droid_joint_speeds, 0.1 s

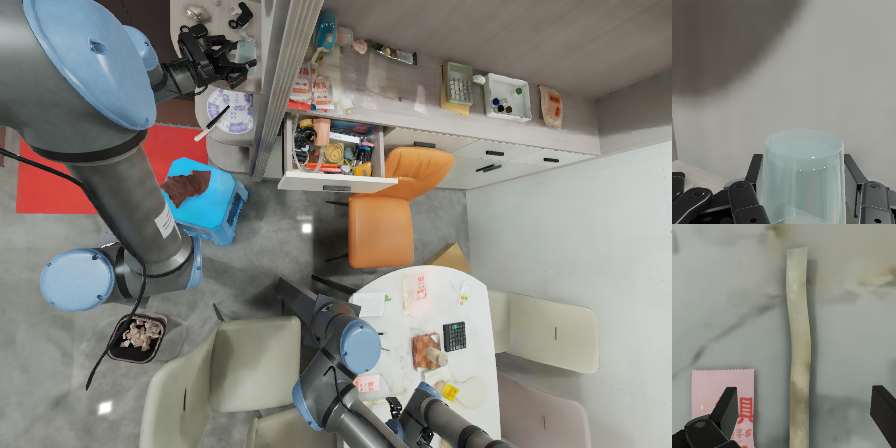R joints -203 -131 -127 -7 95 -41, -293 -704 76, 4 -11 -99, -96 -29 0, 87. L joints -63 -121 -114 -125 -25 179, 665 221 332, 79 -62 0, -62 -79 0, 54. Camera 143 60 1086, 19 -30 -94, 29 -89 34

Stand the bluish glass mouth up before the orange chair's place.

[0.00, 0.00, 0.00, 0.00, 0.00, 0.00, 0.00, 0.06, 0.14, -0.03, -0.11, 0.06, 0.00, 0.63]
